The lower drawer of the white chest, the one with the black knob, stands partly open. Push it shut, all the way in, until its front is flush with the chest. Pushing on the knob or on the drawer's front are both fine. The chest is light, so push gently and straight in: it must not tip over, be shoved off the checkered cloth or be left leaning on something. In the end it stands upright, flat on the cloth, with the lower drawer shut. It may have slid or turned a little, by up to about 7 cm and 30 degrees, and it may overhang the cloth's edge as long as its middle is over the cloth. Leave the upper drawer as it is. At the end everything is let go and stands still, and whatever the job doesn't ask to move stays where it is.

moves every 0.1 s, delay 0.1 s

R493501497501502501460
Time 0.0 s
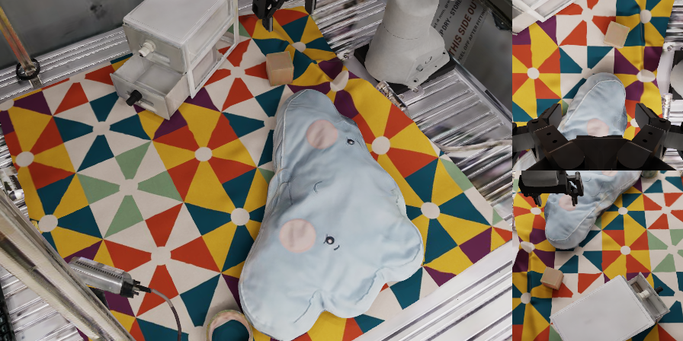C559 R517666433502600503587497549085e619579488

R485502495502504502460
R473505491503508504460
R463508488505511505460
R456512488507512505460
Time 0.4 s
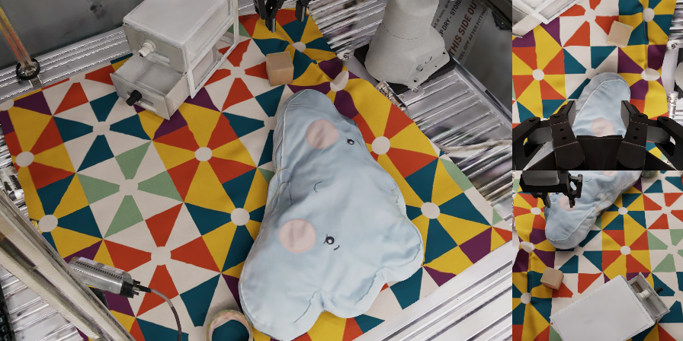C559 R514665431499600502589500545048e618578486

R452515488508513505460
R450516488508513505472
R449517489508513505487
R450517489508513505500
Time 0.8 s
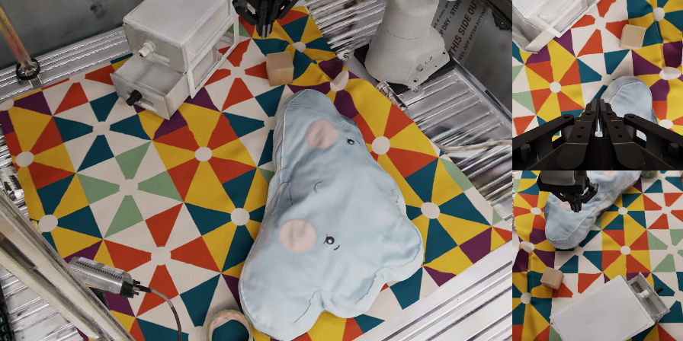C559 R503668428494600507594504533002e609574479

R451516489507513505500
R451517489507513506500
R451517489507513506500
R452518489507513506499
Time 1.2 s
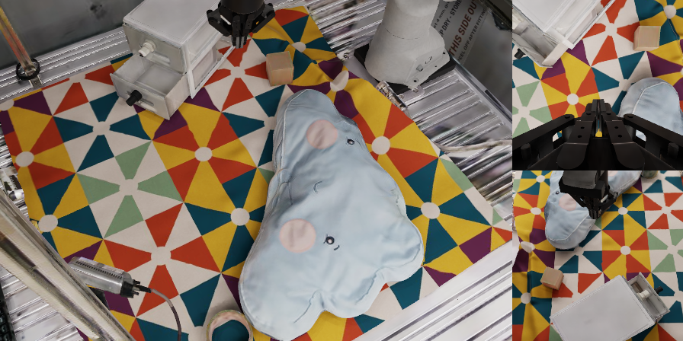C559 R490672425490599513598507521002e597572472

R453518489506513506499
R453519489506513506499
R453520490506512506499
R453520490506512506499
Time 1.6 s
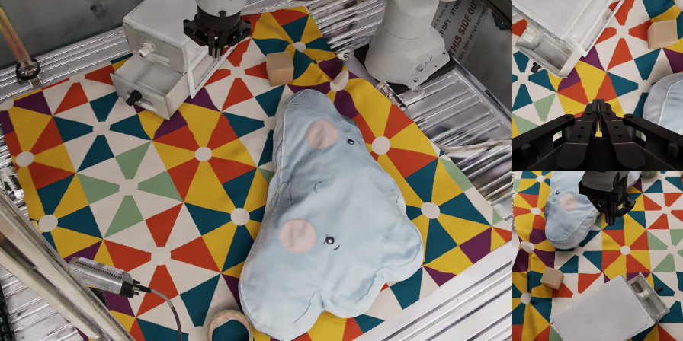C559 R479676422486597520599512508002e584572466

R453521490505512506499
R453522489505512506499
R454522490505512506499
R454523490505512506499
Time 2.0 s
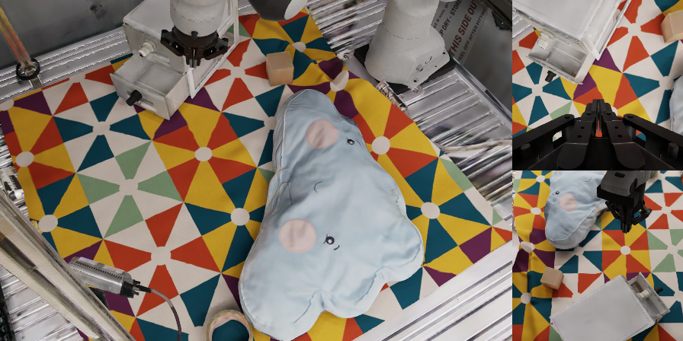C559 R468680420484595527598518497002e572574461

R455523491505512506499
R456523491506513506499
R457522492506513506499
R458522492506513505499
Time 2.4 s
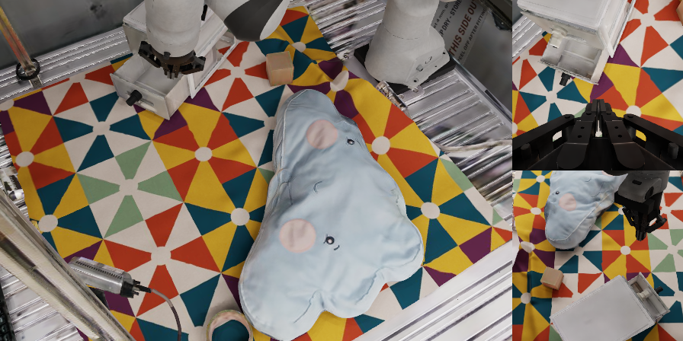C559 R456686418481593532596524486002e560578457

R459523492506512505499
R460523493506512506499
R461523494507511506499
R463523495507511506499
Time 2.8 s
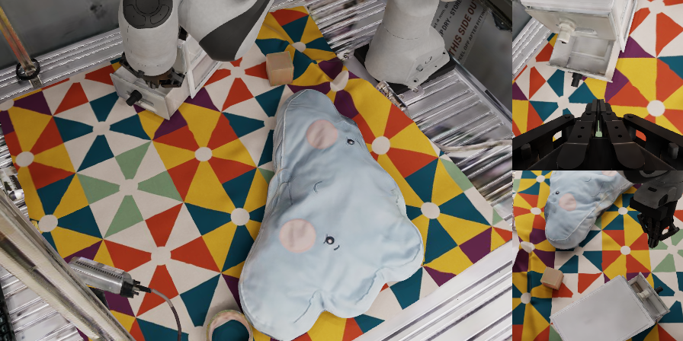C559 R446692417481591538592529475002e549585453

R464523495507511506499
R464523496506511506499
R465523496506511506499
R466523498506510506499
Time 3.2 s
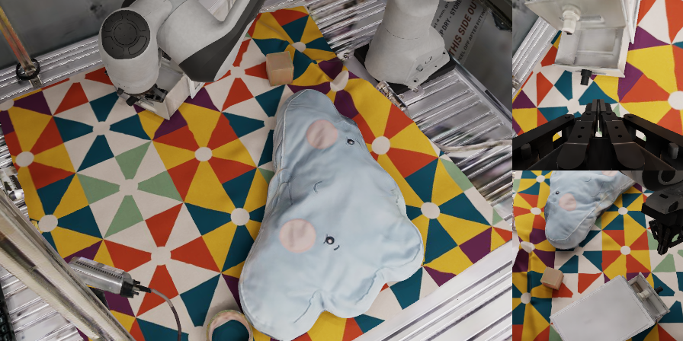C559 R438698415482588543588535467002e540592448

R469522499506509505499
R474519499506507505499
R479516499505506504499
R483513500505506504499
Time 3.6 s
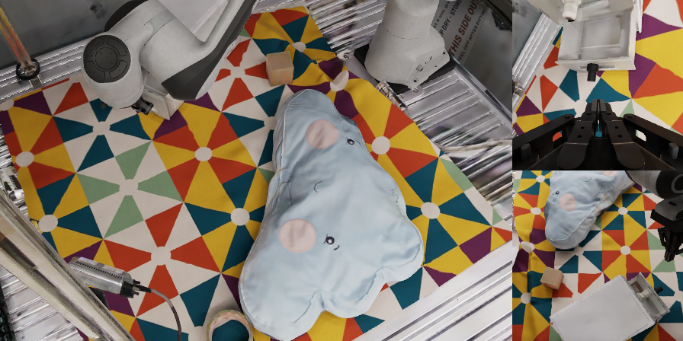C559 R430704415482586548583539460002e534599444

R485511500505505504499
R487509501504504504499
R489507501504503503499
R490507502504503503499
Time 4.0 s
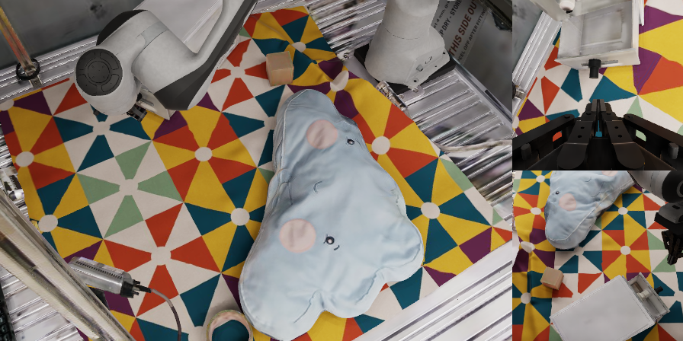C559 R427707415483585550580541457002e531604441

R490508502504503503499
R490509502504503503499
R492507502504502503499
R494505501504501502499
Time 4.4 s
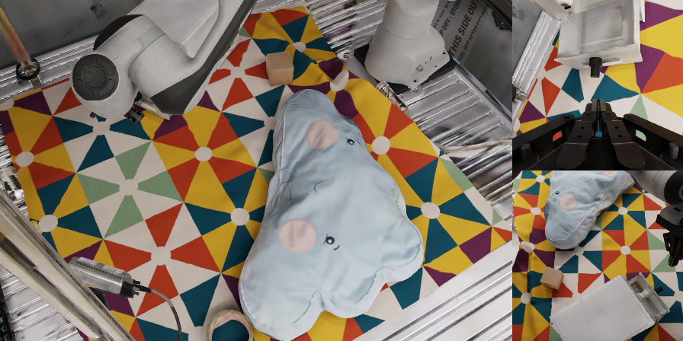C559 R426709415483585551579542455002e530606441

R495503501504501502499
R496501501503501502499
R496501501503500502499
R496501501503500502499
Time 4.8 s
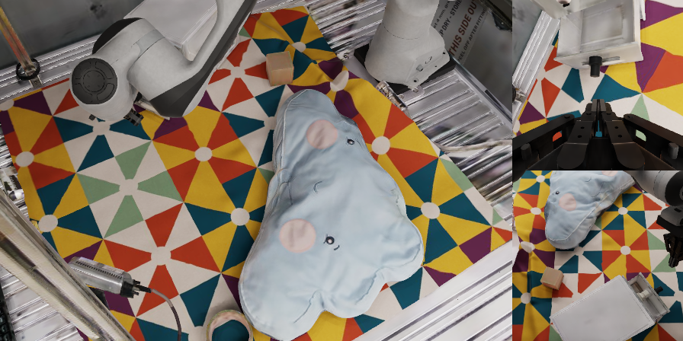C559 R425710415483584552578543455002e529607440

R497502501503500501499
R498502500
R498501500
hold
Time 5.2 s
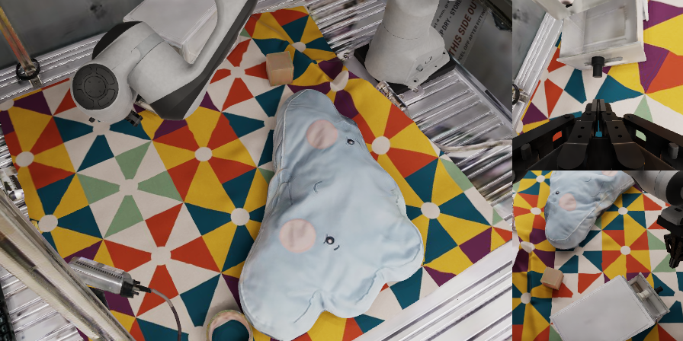C559 R425710416482583554578545456002e529608439

hold
hold
hold
hold
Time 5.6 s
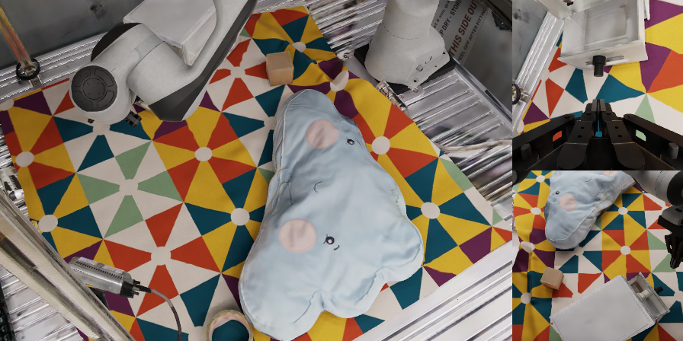C559 R424710416482582554578545456002e529609439

hold
R498508502
R494516504
R489529508
R483540510
R483536507
R484537510
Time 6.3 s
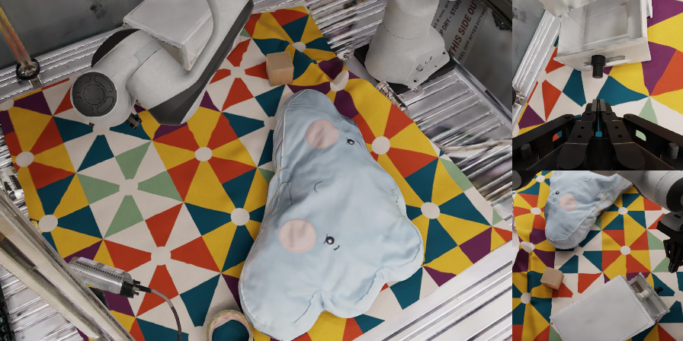C559 R423716418483582555578545457002e527612438

R486534512497499501499
R493525517497499501499
R499518521497499501499
R506509522497499501499
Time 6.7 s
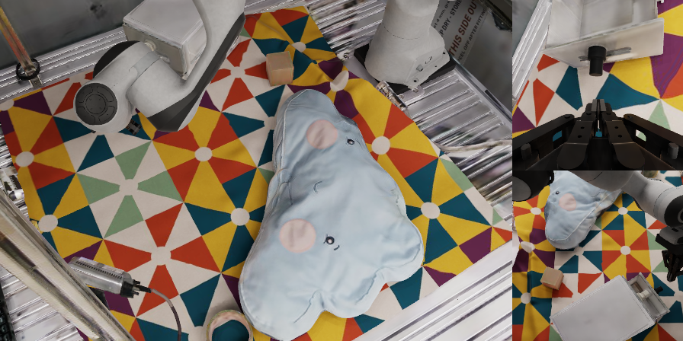C559 R420726422483582555578545457002e524617439

R511504521
R516500520
R519496520
R521493520
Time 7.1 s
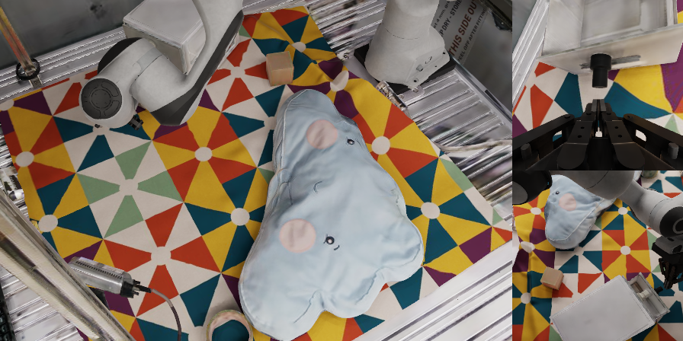C559 R420729428482582555578546457002e523616440

R522493521
R523493522
R523494523
R524494524
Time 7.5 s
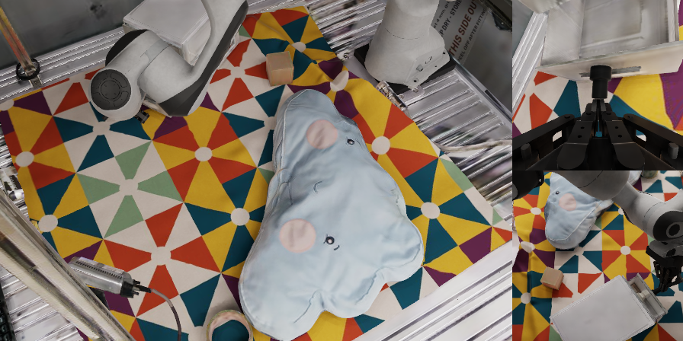C559 R423729433482582555578546458002e524612442

R524494524
R524494524
R524494524
R520494519
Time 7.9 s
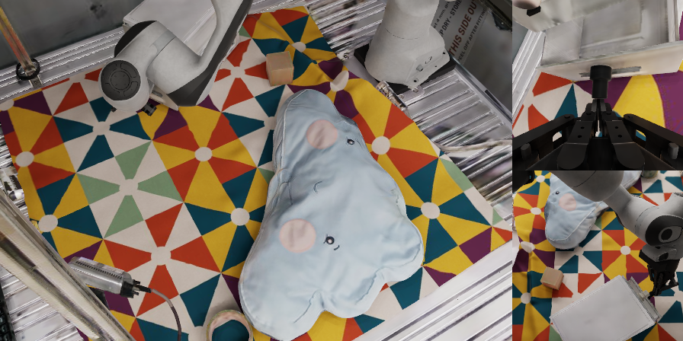C559 R427729438482582555578546458002e526609444

R519494517
R518493516
R518493515
R517493513
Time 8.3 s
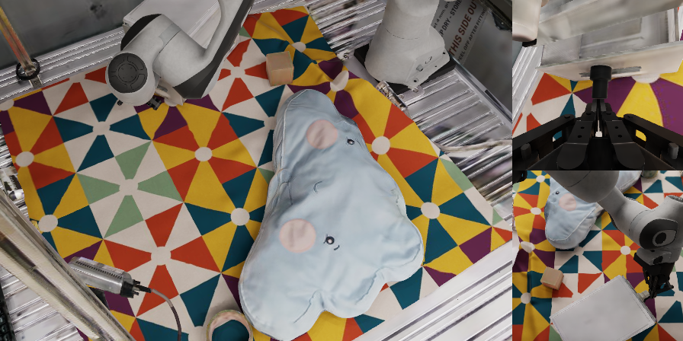C559 R429729442482582555578546458002e527606446

R516493513
R516493512
R515493510
R515493511
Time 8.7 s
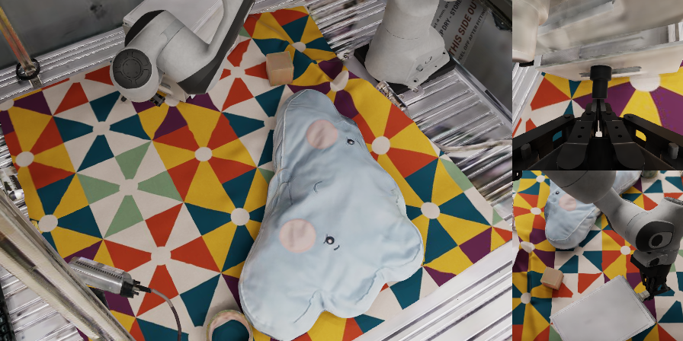C559 R431729444482582555578545458002e528605447

R515493511
R514493509
R513493508
R512493506
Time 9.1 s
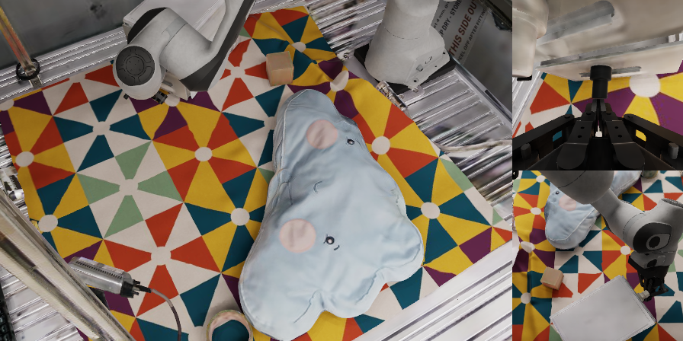C559 R432729446482582555578545458002e529604447

R511494505
R511494504
R510494504
R510494504
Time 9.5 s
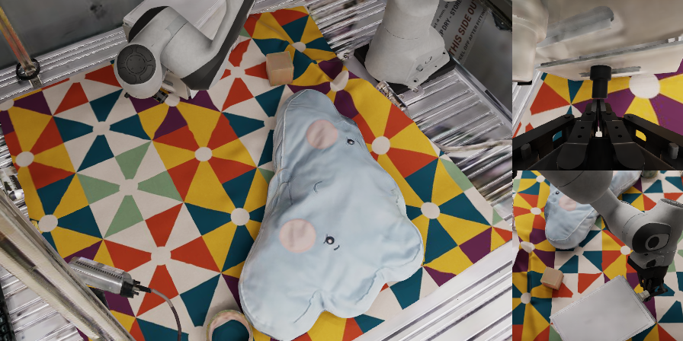C559 R432729446482582554578546457002e529603448

R509496504
R508499503
R505502502
R502504501
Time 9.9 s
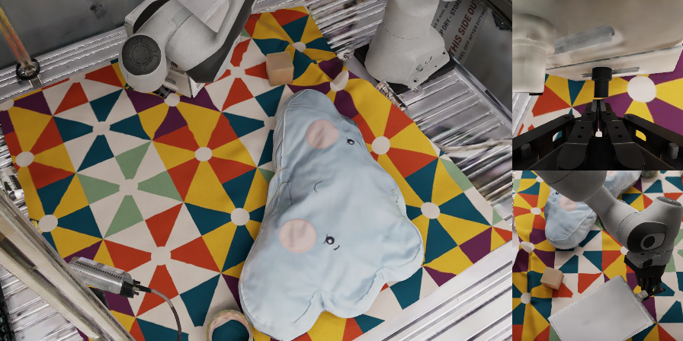C559 R434726447481583553578545457002e531600449

R500504500
R499504500
R499504500
R499504500
R499504500
R499503500
R499503500
R499503500
R499503500
R499503500
R498503500
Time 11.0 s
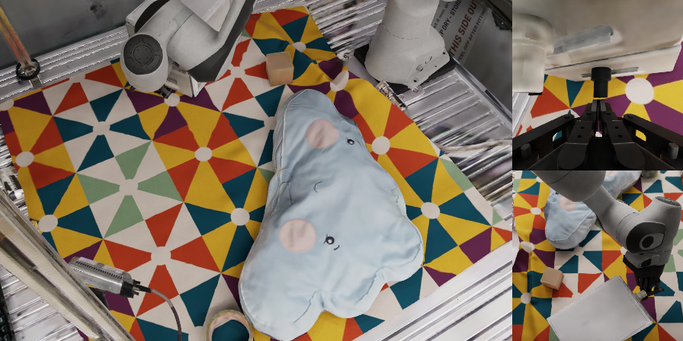C559 R435727447481583553578545457002e531600449

R498502500
R497501500
R497500499
R497500499
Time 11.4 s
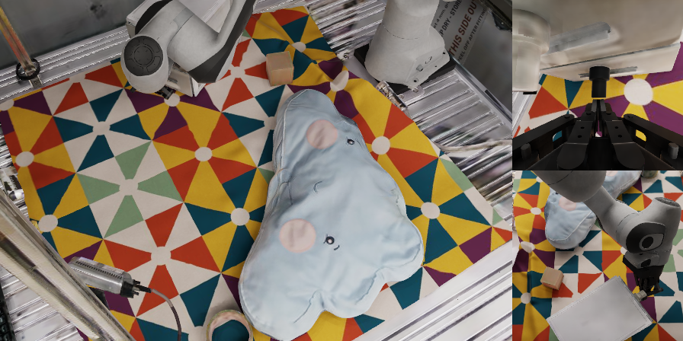C559 R435727447482583553578545457002e531600449

R497500499
R497499499
R497499499
R498498499
R498498498
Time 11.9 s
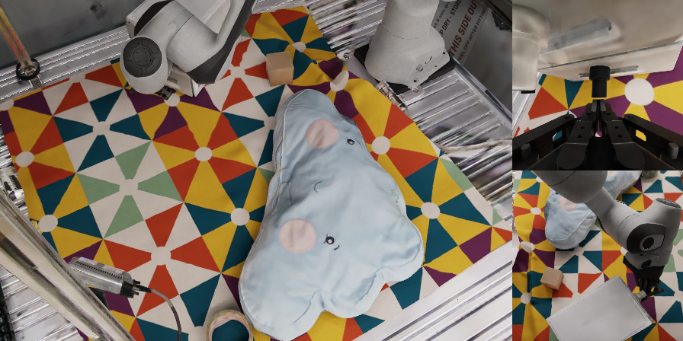C559 R435728448482583553578545457002e531601449

R499498498
R499498498
R500499498
hold
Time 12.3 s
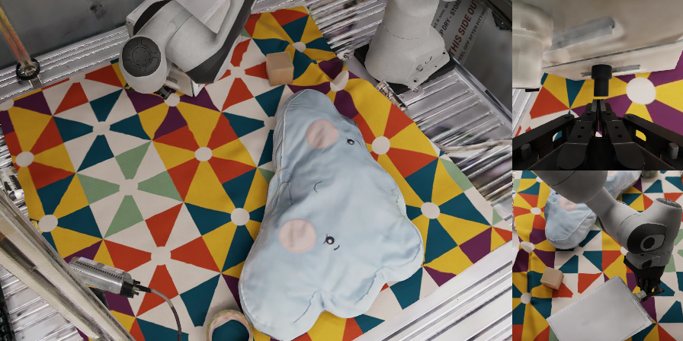C559 R434728448482583553578545456002e531601449

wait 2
R499496492
R497492484
R498480472501500500540
R499469463501500500540
R504460460500500499540
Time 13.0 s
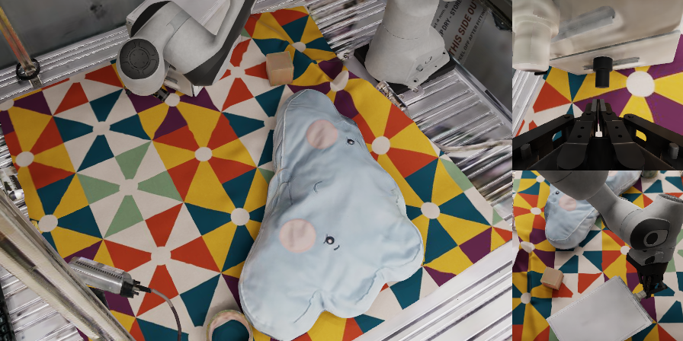C559 R433725443481582553578546457009e531600448

R510453461500500499540
R513455471500500499540
R515459481499500498540
R513473491499500497534
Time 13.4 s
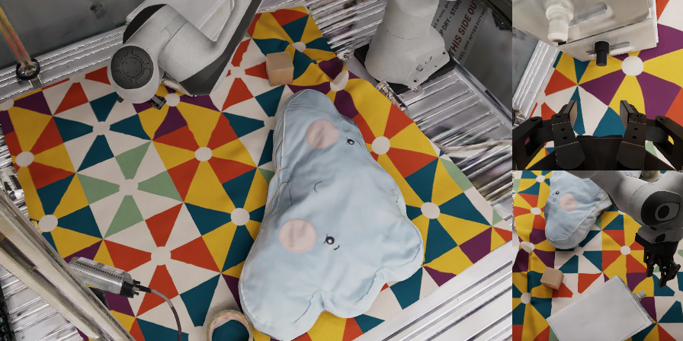C559 R433714432479581555577548458057e534599445

R511484499499500497522
R510493502499500497510
R509497503499499496500
R509498502498499496500
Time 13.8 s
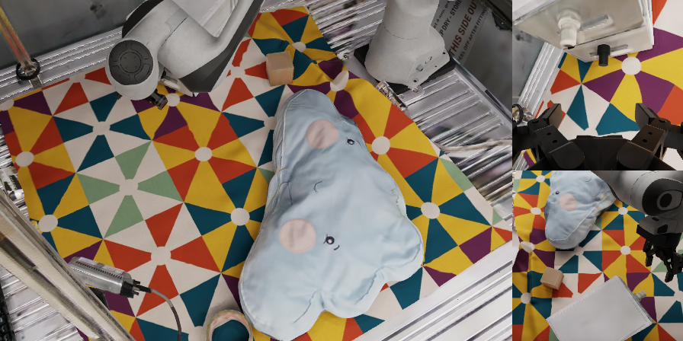C559 R434709430479581555576549457085e536596445

R509498502498499497500
R508497503
R507496503
R505496503
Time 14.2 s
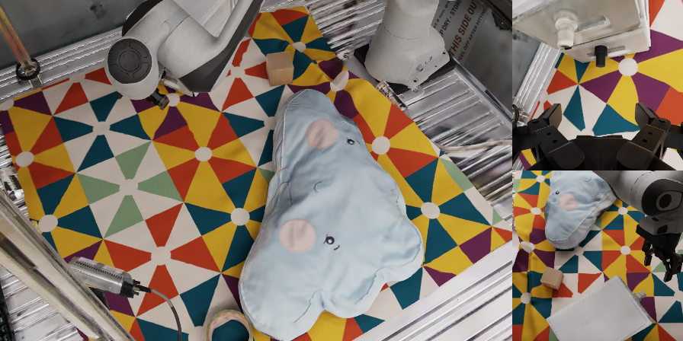C559 R435710430481582554578546457085e537596445

R503497501
hold
hold
R499502498
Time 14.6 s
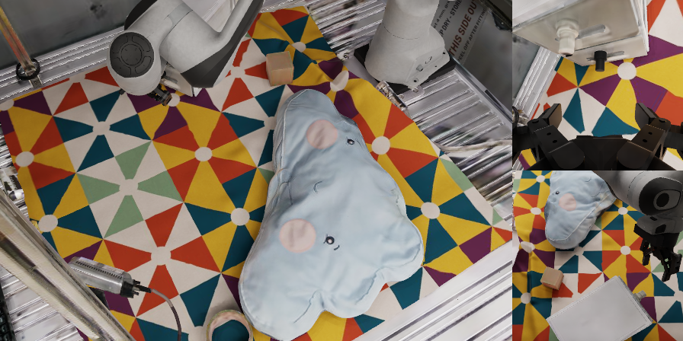C559 R436708431481582554578546457085e538595446

R499503499
R498502499
R498501499
R498501499
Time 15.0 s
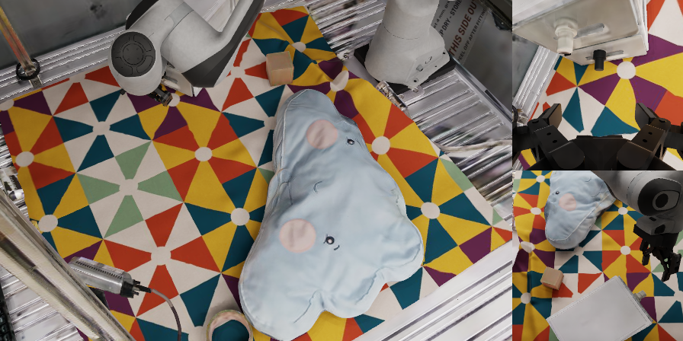C559 R436709431481583553578545457085e538594446

hold
hold
hold
hold
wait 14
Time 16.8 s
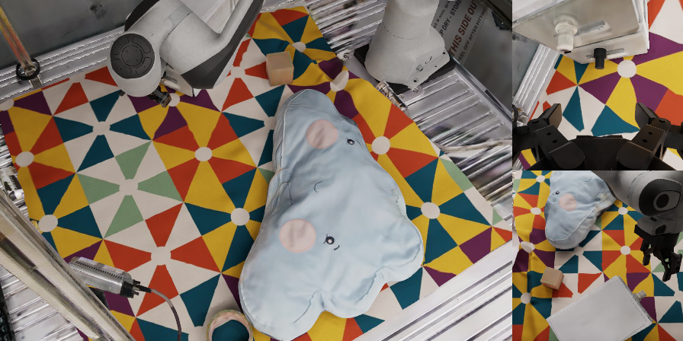C559 R436709430481582553578546457085e538595446

done
